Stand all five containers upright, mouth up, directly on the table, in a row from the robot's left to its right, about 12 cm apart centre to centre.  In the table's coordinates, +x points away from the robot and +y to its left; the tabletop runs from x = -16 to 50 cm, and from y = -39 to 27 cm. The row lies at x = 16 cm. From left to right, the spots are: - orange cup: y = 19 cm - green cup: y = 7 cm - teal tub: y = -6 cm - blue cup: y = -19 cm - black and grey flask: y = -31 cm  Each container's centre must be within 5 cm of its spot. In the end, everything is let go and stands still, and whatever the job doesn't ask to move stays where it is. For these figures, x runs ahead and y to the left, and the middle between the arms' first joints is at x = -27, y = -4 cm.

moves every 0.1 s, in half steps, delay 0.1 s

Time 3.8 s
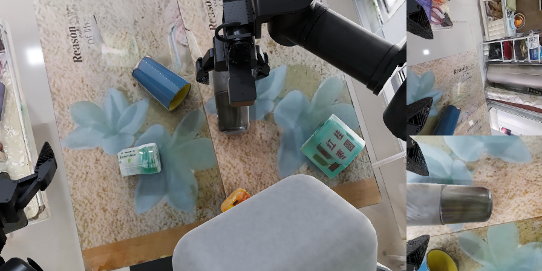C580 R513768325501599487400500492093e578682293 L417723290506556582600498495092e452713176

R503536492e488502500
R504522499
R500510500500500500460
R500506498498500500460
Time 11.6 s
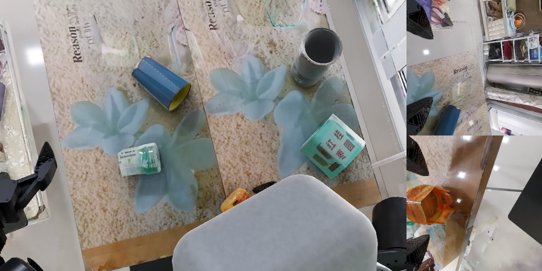C580 R514772261431569524442469424092e635683245 L417723290506556582600498495092e452713176

R493508505502500500460
R497502504500500500460
R500500502500500500460
R500500502500500500460
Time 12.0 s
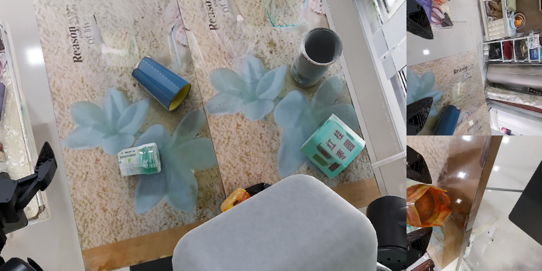C580 R513773261432569524442469425067e633685245 L417723290506556582600498495092e452713176

R500500502502500500460
R500500502502500500460
R500500500500500500460
hold
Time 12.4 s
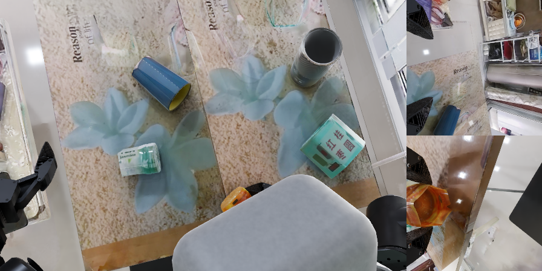C580 R513773262431568525442470424067e633685245 L417723290506556582600498495092e452713176

R498492502496500499490
R497484504492502501490
R494470515481504503490
R493462521471506504490
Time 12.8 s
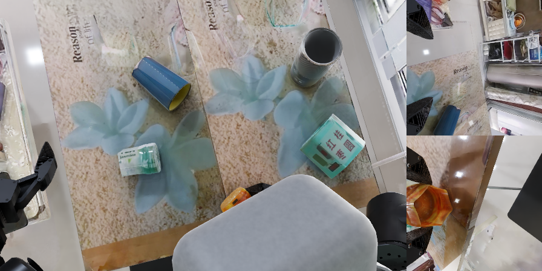C580 R513772261432570519441462429067e633684247 L417723290506556582600498495092e452713176

R487456537465508507490
R482458540458510508490
R481460548454512510490
R483462552452514510490
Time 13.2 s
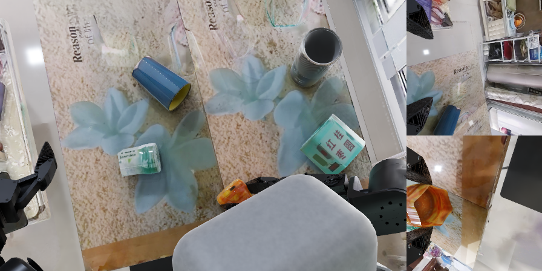C580 R510763266428570501440438449067e633682254 L417723290506556582600498495092e452713176

R478464557450516513490
R473464561445518515490
R473466563445522515490
R469466566445524517490
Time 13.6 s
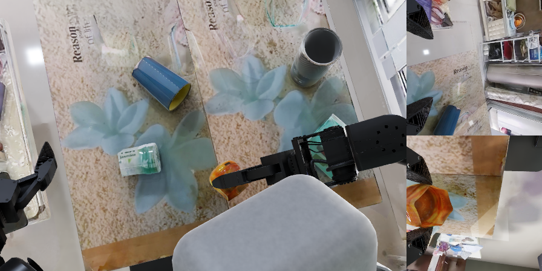C580 R505756275420558483443419487067e628684261 L417723290506556582600498495092e452713176

R465470562445526519490
R463472565447528519490
R459476561447530517490
R453478562447532515490
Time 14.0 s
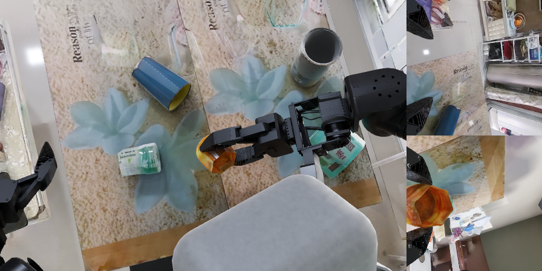C580 R497748288410538481457415532067e620690264 L417723290506556582600498495092e452713176

R445482559448536511490
R439484560448538509490e464542483
R428488551449538505490e461544476
R420490553449540503490
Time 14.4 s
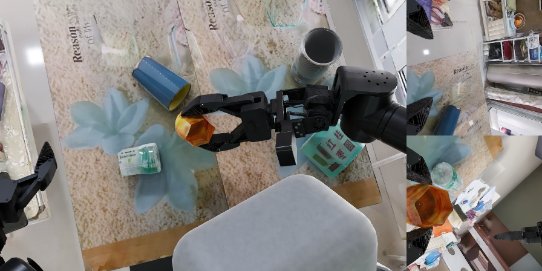C580 R485746301404528495477433571068e612697263 L417723290506556582600498495092e452713176

R411490542454534498490
R408496536457530492490
R400502524459524488490
R394508520462520485490
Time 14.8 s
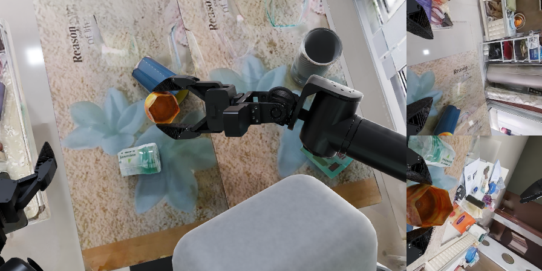C580 R467748310407536509494462592068e599704263 L417723290506556582600498495092e452713176

R382524508462514481490
R373538496463508479490e354516522
R381560481466502481490e354504518
R392570477472500484490
